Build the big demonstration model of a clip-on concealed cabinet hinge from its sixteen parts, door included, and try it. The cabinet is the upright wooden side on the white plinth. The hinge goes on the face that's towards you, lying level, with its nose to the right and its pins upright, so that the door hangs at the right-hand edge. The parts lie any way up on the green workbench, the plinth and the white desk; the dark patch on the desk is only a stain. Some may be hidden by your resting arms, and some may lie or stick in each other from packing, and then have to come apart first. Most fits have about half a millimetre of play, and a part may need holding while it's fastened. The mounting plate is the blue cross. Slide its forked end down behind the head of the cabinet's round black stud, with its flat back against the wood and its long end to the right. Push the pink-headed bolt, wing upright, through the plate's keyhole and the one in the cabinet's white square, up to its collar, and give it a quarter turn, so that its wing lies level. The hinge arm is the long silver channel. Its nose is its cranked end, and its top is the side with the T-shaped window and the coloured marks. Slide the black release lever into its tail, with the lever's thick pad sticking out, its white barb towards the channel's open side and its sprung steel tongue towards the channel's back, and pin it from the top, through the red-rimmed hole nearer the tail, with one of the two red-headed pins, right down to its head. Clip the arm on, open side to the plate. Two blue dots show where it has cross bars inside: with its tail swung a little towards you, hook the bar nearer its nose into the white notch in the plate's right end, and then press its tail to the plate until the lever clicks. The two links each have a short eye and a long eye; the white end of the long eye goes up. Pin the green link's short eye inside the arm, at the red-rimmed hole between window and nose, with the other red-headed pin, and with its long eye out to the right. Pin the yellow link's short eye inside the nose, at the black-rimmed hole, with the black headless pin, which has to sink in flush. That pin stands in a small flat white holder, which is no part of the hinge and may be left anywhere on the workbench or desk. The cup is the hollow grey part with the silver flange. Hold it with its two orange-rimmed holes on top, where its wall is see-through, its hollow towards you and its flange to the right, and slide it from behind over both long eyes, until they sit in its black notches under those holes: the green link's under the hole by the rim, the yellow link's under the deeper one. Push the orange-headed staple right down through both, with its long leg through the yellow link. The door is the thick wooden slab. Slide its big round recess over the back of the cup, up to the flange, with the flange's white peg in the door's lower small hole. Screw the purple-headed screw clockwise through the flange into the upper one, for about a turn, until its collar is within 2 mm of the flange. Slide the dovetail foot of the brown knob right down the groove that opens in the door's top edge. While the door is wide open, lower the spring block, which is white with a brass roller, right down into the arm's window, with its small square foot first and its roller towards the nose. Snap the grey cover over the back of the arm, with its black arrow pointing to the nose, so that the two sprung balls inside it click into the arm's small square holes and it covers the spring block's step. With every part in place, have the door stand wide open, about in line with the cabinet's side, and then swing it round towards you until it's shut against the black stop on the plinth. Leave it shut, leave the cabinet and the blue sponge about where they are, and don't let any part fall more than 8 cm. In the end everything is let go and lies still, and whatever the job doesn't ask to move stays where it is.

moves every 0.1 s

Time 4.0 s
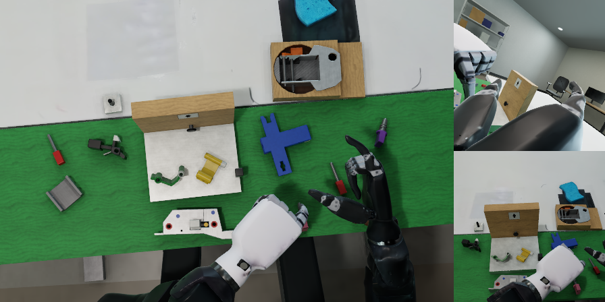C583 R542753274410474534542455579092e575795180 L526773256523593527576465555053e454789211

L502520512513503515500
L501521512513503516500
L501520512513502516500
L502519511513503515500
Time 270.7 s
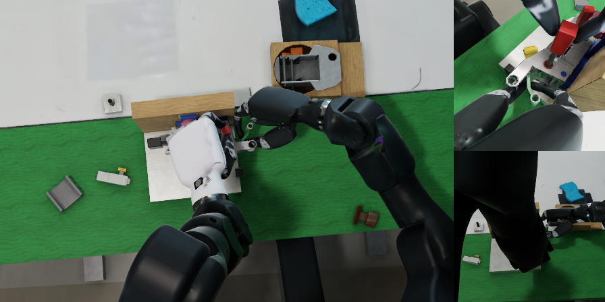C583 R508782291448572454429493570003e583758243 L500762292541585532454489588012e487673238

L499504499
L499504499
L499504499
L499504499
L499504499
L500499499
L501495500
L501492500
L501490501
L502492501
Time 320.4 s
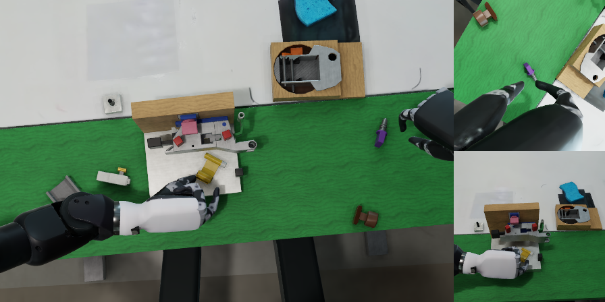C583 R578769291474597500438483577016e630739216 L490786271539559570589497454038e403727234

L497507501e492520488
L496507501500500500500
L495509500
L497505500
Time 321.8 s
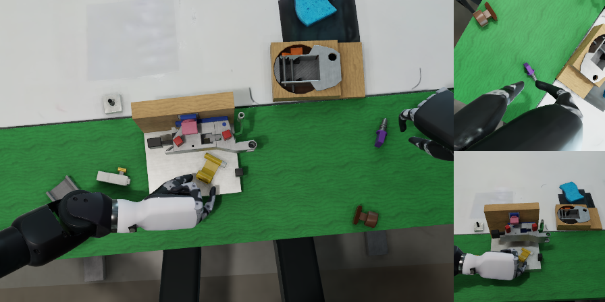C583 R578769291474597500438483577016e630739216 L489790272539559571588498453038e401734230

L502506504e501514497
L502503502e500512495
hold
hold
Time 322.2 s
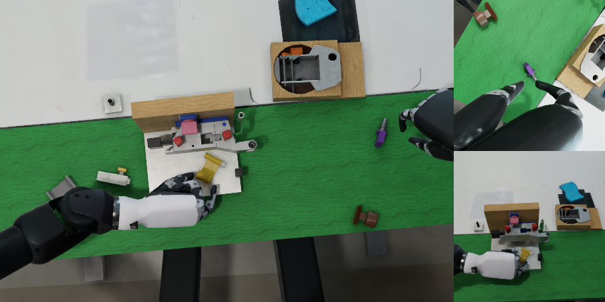C583 R578769291474597500438483577016e630739216 L489791273539559570588498452038e401737229

hold
L502503502
L503505503
L503505503
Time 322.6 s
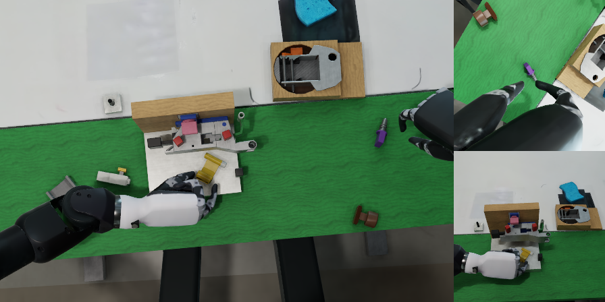C583 R578769291474597500438483577016e630739216 L489792273539560570588498452038e402738230

L503505503e502511497
L502506504e502513497
L502505503
L502506503
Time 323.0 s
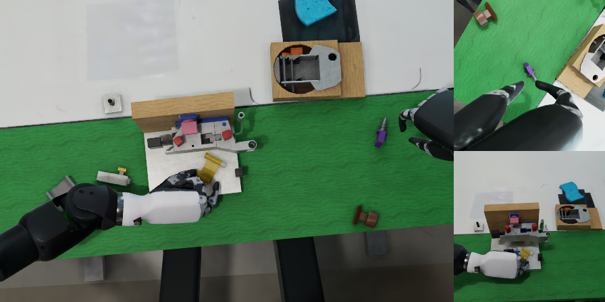C583 R578769291474597500438483577016e630739216 L490794275539559570588498452038e403741229

L503506504
L503505504
L502502502
Le500505497
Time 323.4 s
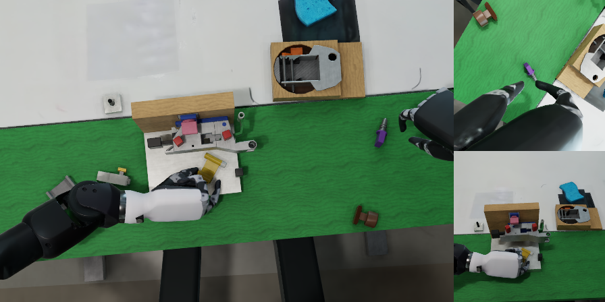C583 R578769291474597500438483577016e630739216 L491795276539560570588499452038e404743230

Le499505497
hold
hold
L500501499500500500460
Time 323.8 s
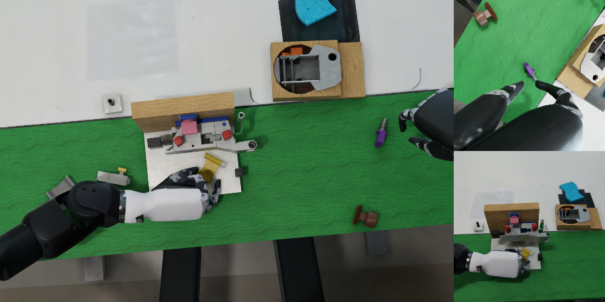C583 R578769291474597500438483577016e630739216 L491795276539559570588498452033e403744229

L500501500500500500460
L500500500500500500478
L500500500500500500478
L500500500500500500478
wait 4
L500490498
L500480496
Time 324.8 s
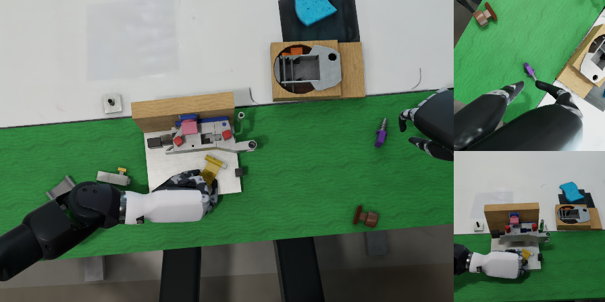C583 R578769291474597500438483577016e630739216 L491795275540560570588498452027e403744229

L501473487499499497490
L500471483499498495490
L508467473497497490490
L515462469496496486490
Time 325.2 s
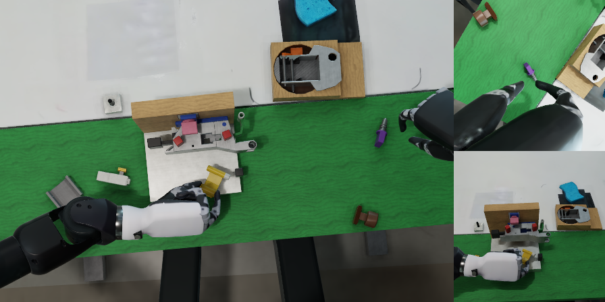C583 R578769291474597500438483577016e630739216 L493782267543558570589489455027e398740226

L525457473496495484490
L530456482495495484490e503517494
L537454493494495484490e513520504
L542455499493496484490
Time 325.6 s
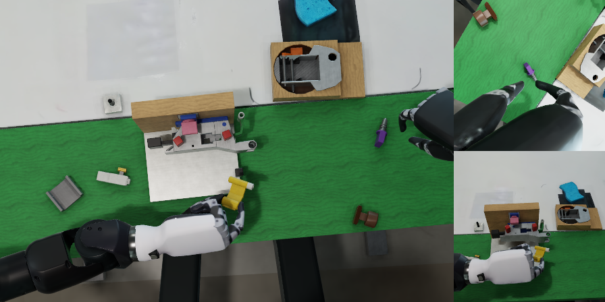C583 R578769291474597500438483577016e630739216 L504766263548554569588468464027e400745225

L548459505491498485490
L551461509490499486490
L548471512491500487490e541521522
L542481514491500489490e540523516
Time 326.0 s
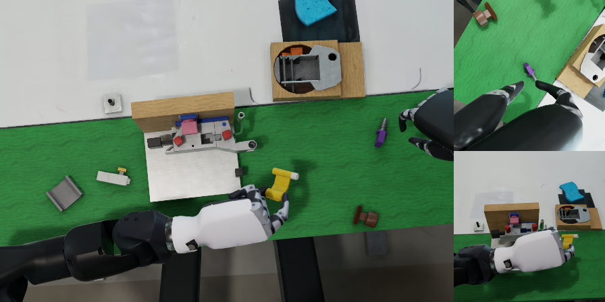C583 R578769291474597500438483577016e630739216 L521753266557553563581449471027e413751233

L534491514490500491490
L528505515488500489490
L524515518486499487490
L512530517487497489490
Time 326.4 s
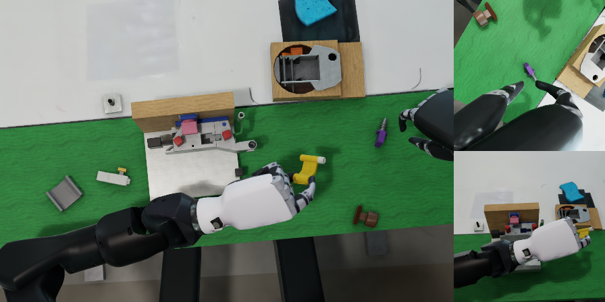C583 R578769291474597500438483577016e630739216 L531755272564554555572434480027e424759234

L501537512491497492490e514534481
L495538509493497494490e509531479
L495526507495498497490
L495521502497499498490
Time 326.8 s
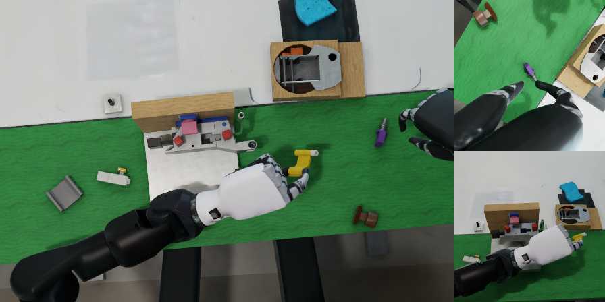C583 R578769291474597500438483577016e630739216 L530767275567553552568428488027e427769229

L494517500498499498490
L493519500
L493517501
L495513500499499499490
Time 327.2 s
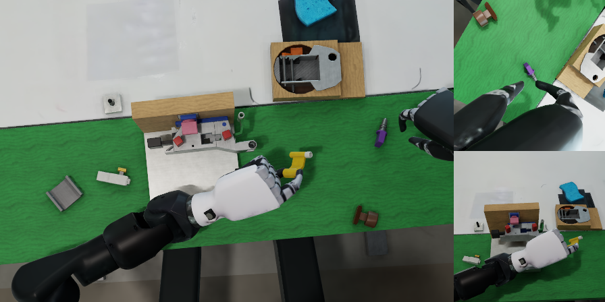C583 R578769291474597500438483577016e630739216 L528772275567553552566426489027e427771226

L496511501e501508492
L496510500
L496509500498499499490
L497508501
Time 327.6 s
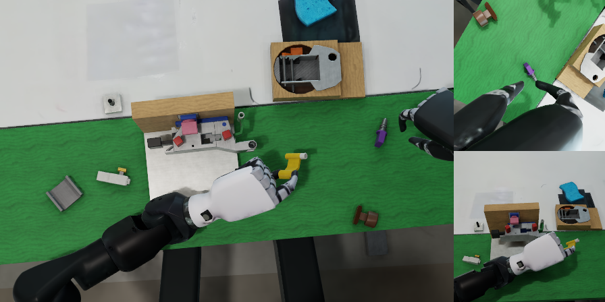C583 R578769291474597500438483577016e630739216 L526776275567553552566426490027e427773224

L497508501
L498505500
L499502500
hold
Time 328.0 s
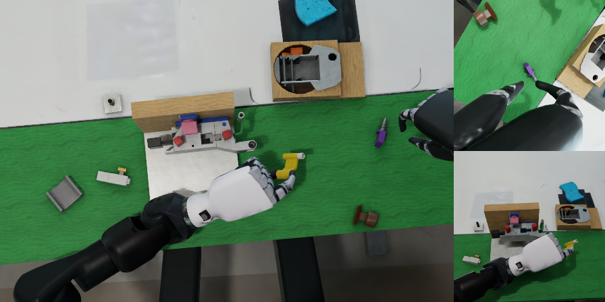C583 R578769291474597500438483577016e630740216 L526777275567553552566425491027e427774223

hold
hold
R489501491498498505529
R478502480497497511529
R473504475496496513516
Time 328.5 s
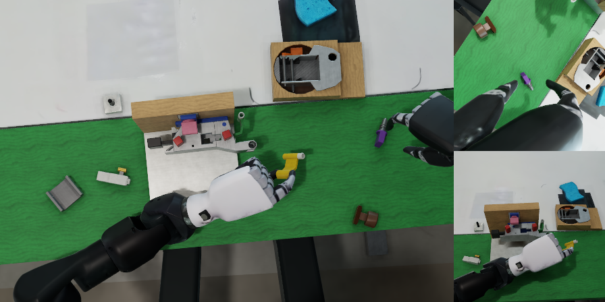C583 R573767287466594499438478575040e631741215 L526777275567553552566425491027e427774223

R474509471493497513500
R473508471492498513500
R477507475493498512500
R477506473491498513500
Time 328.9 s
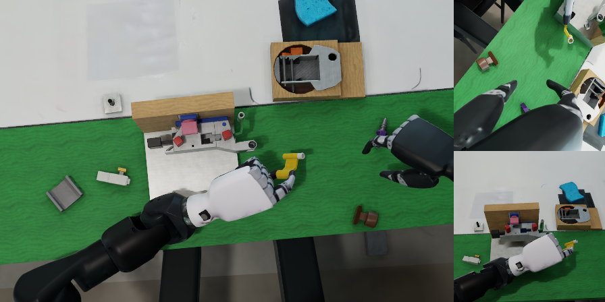C583 R563768277450586489439474575041e631746210 L526777275567553552566425491027e427774223

R476505471490498514500
R481505477492498511500
R482504477490499512500
R479501474488500515500
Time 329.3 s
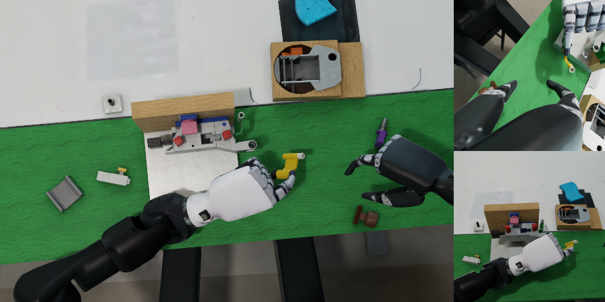C583 R555767268437574478442473577041e630751206 L526777275567553552566425491027e427774223

R478500470486500516500
R479501470484500515500
R482500474484500515500
R483499476485500515500
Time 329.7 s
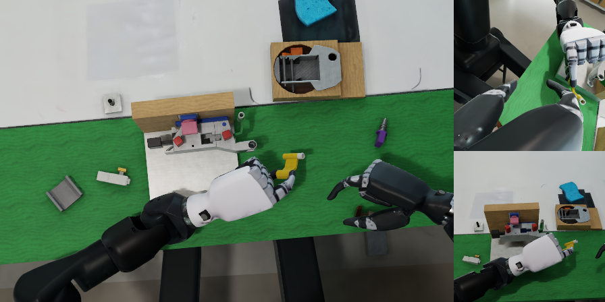C583 R548766258423554465447477582041e629756201 L526777275567553552566425491027e427774223

R485498479484501515500
R486498481483501514500
R488498484483502514500
R489497485483502513500e491518485
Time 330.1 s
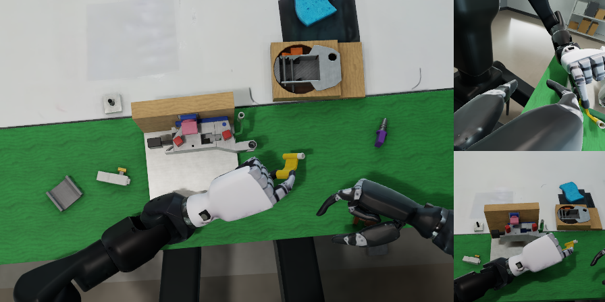C583 R543763251414530458452486587041e627761197 L526777275567553552566425491027e427774223

R491497487483502513500
R491497489483502514500
R492498491482502513500
R493498494482503512500
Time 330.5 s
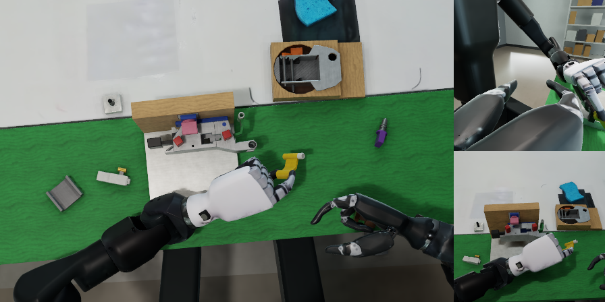C583 R540761248410504456456498590041e624766192 L526777275567553552566425491027e427774223

R494498496483503512500e499504492
R495498497483503512500e500502493
R498499500483503511500
R500499503483504511500
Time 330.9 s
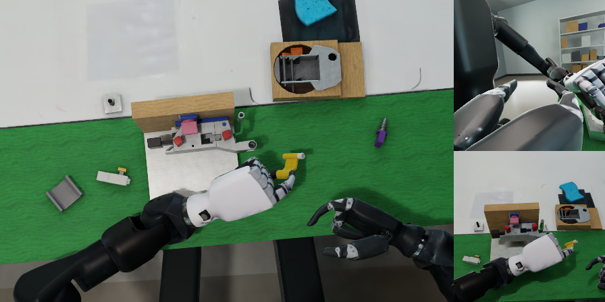C583 R539759248410479462459512590041e623768190 L526777275567553552566425491026e427774223

R499502503482503510500e500501496
R498503504482503510500e502498498
R500504507483503509500
R503502511483504510500
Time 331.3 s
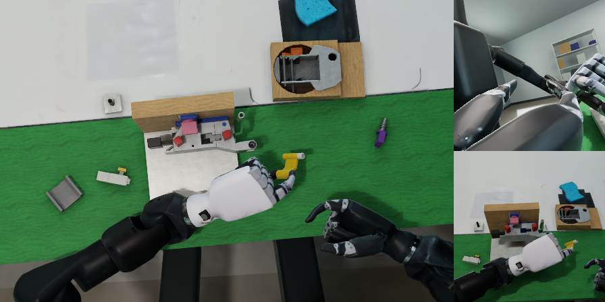C583 R539759250414458473459528587041e623769188 L526777275567553552566425491026e427774223

R501504510482504510500
R500507509481504509500e502497502
R500509510481503509500e505494505
R503508513483504508500
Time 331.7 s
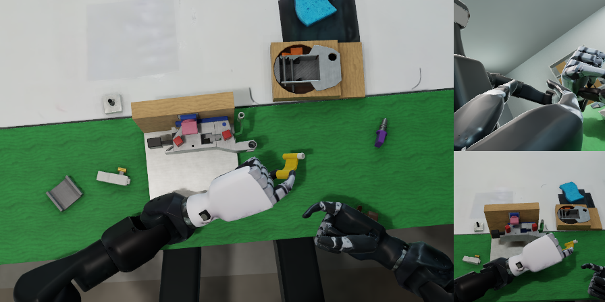C583 R538763253420441491457546578041e623769188 L526777275567553552566425491026e427774223

R505505517485505508500
R502509514483504508500e500499505
R500512513482503508500e501497507
R501511514482503507500
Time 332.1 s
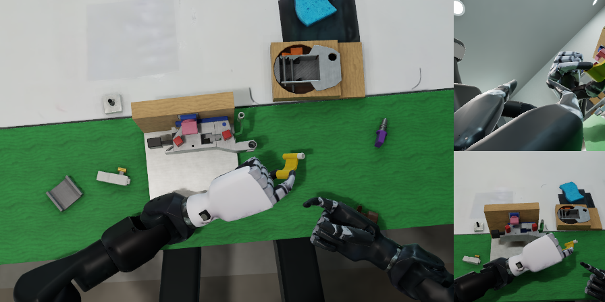C583 R539767258427432511455560566041e622769189 L526777275567553552566425491026e427774223

R503509517483504507500
R501512514483503508500
R499514513482502508500e499498510
R497515512481501508500e500497513
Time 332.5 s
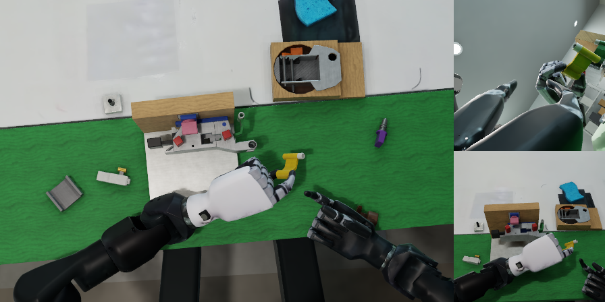C583 R540772263436430532449570550041e622770191 L526777275567553552566425491026e427774223

R498511515483502507500
R500508517484502507500
R497511512482500507500
R495510509483500507500e500496513
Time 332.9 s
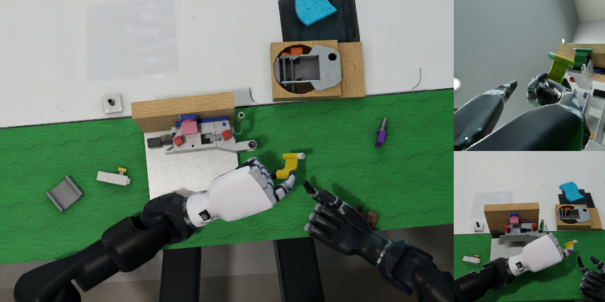C583 R540777269444435551443575533041e621769194 L526777275567553552566425491026e427774223

R495506505490499504500e501494513
R497502508492500503500
R498500510491500505500
R496503506490499505500
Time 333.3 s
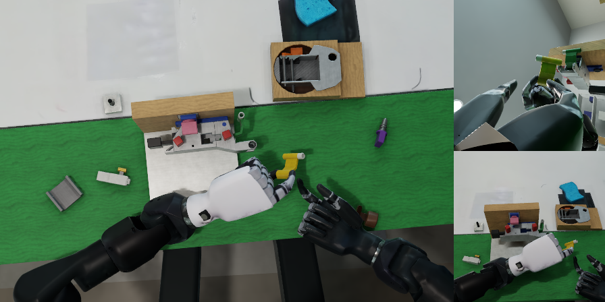C583 R539779271448439561438575522042e621768197 L526777275567553552566425491026e427774223

R497502504493499503500e501495510
R494501503493498504500e501494512
R494499506491498505500
R495497508490499505500
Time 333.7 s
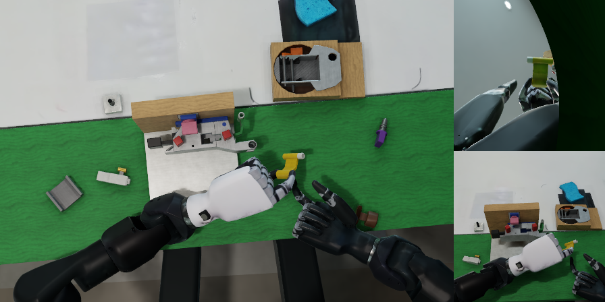C583 R536781272451445567432573511042e621767200 L526777275567553552566425491026e427774223

R497499504494499503500
R498499502
R499499500
hold
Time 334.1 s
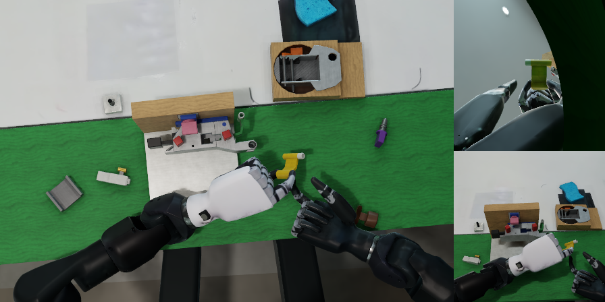C583 R536780273451446569431572508042e620767202 L526777275567553552566425491026e427774223

hold
R496499505
R493499510
R491499513
R490498512
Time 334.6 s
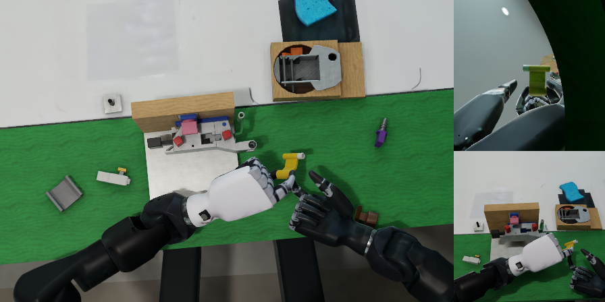C583 R535780276451446569432573508042e619767204 L526777275567553552566425491026e427774223

R490498509
R493498505
R494499505
R495500506
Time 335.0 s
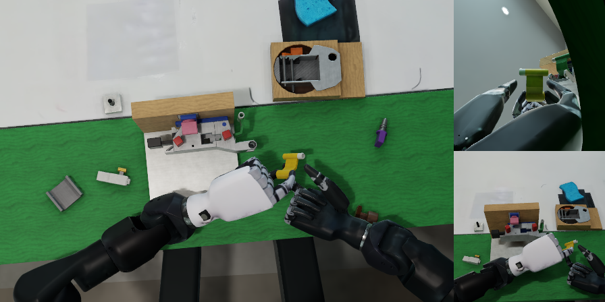C583 R533780279451446569431572508042e617768206 L526777275567553552566425491026e427774223

R494500506
R493499506
R494500505
R496500503
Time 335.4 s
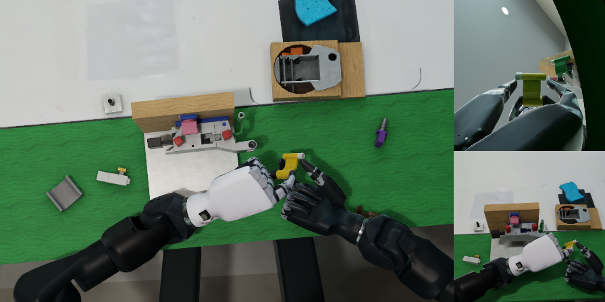C583 R531780281451446569431572508042e616768208 L526777275567553552566425491026e427774223

R497500501
R498500500
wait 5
R499501500499500501500
R498502499
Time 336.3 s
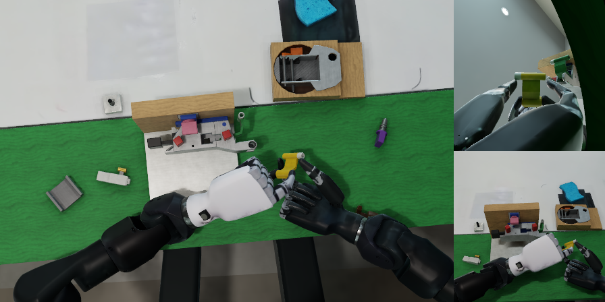C583 R531780281452446569431572508042e615769208 L526777276567553552566425491026e427774223

R498502499
hold
hold
hold
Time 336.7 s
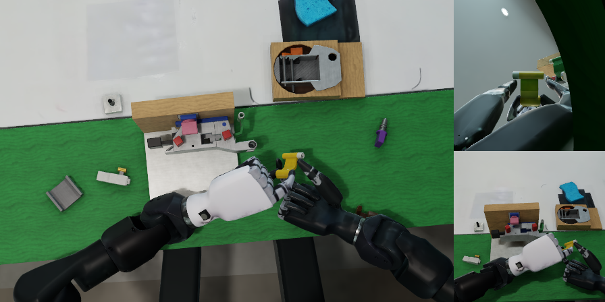C583 R530780281452446569431572507042e615769208 L525777276567553552566425491026e427774223

R501500500500500500460
R501500500500500500460
R501500500500500500479
R501500500500500500481
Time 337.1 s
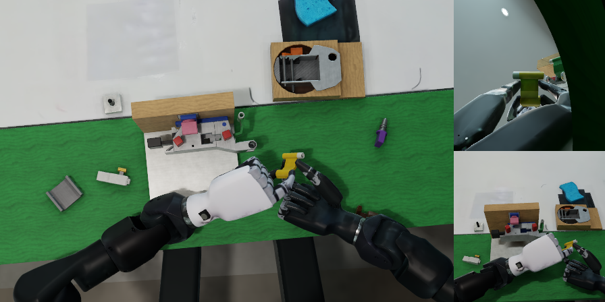C583 R530780281452446569431572507023e615769208 L526777276567553552566425491026e427774223

R500500500500500500481
R500500500500500500481
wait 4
L500500500500500500521
L500500500500500500521
L500500500500500500516
L500500500500500500505
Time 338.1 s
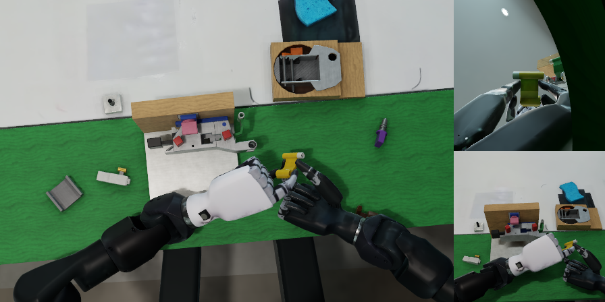C583 R530780281452446569431572507023e615769208 L525777276567553552566425491035e426774223

L500500500
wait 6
L493495494
L485489489
L475483486502498502500
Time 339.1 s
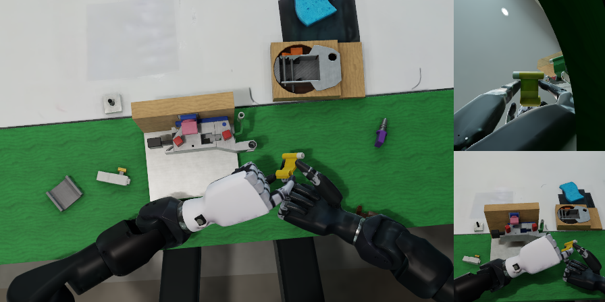C583 R530780281452446569430571507023e615769208 L523775272567553552566426490036e422773222

L468480487503496504500
L463482492506494505500
L461484497508492506500
L462488500508491507500e472493479
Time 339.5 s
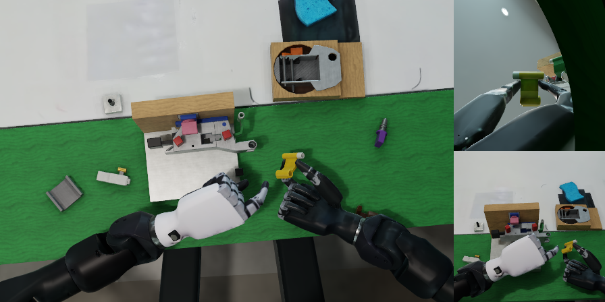C583 R530780281452446569430571507023e615769208 L510768270559552562572431490036e411768216

L462489502508492506500e475494478
L461491504507492505500
L460494506507492506500
L460495508508492507493
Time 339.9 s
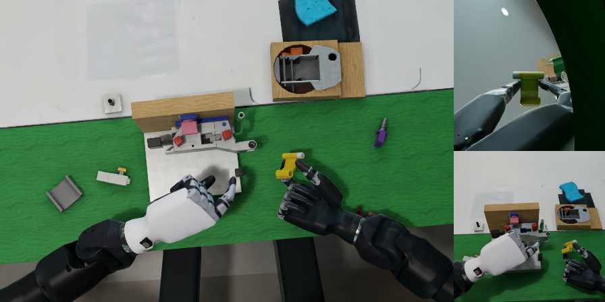C583 R530780281452446569430571507023e615769208 L496764272548549572578438490036e402765210

L460495510508492507493
L460496511508492506500e484494480
L461498512508493507500e486497480
L461502512507493507500
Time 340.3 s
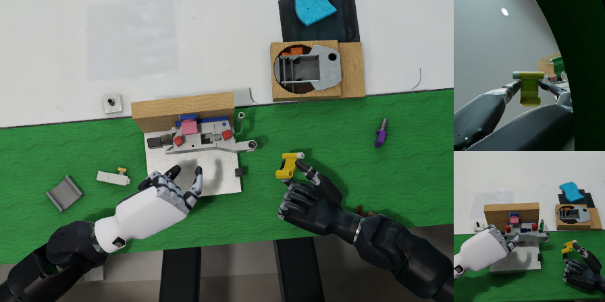C583 R530780281452446569430571507023e615769208 L483762276537544582584446491035e395762204

L460504514507492508500
L460505515507493508500
L461507515507493508500
L461508516506493509500e493497488
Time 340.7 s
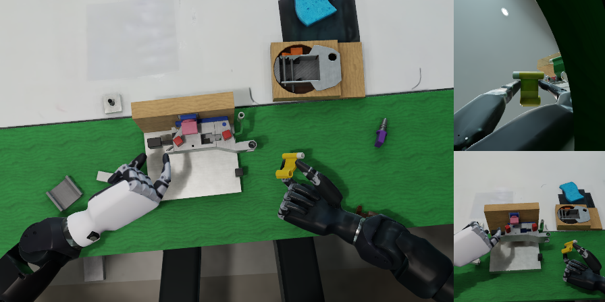C583 R530780281452446569430571507023e615769208 L469764281526538589590456493035e391758200

L463511516505494510500e496500490
L463513517505494509500
L464515517505494509500
L467518518504493510500
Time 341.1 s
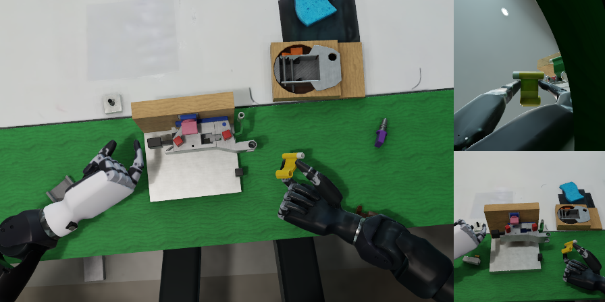C583 R530780281452446569430571507023e615769208 L456768287514534593595469497035e390758198

L470520519504493510500
L474521519504494510500
L480524521503495510500e511513506
L488527521502496510500e515517509
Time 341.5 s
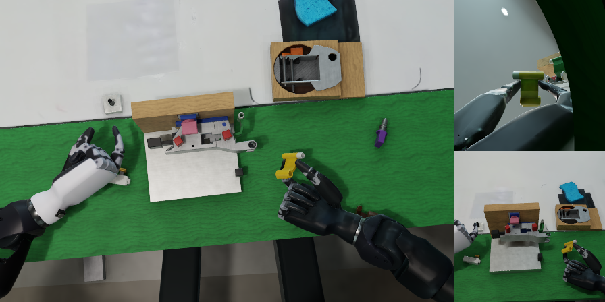C583 R530780281452446569430571507023e615769208 L446777295502530595599484503034e392759199

L493525520502496508500
L496516513501497505500
L502511511501498503500
L505511511502499504500
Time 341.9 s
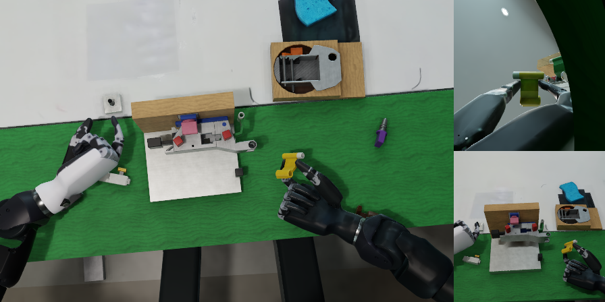C583 R530780281452446569430571507023e615769208 L445784300497528596599491506034e396763202

L506513511502499504500e515514507
L505511510501499503500e514514505
L504508508
L503508505500499501500
